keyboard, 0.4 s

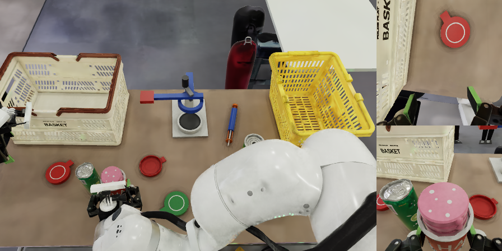R -199 778 319, -18 46 87, 98 0 20, 68. L -520 732 412, 0 100 -1, 35 0 -94, 88. Camera 864, 1 82 57, 100 -2 0

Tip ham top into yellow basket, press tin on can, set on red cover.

R> d1 f30 w1 x41 L> x1
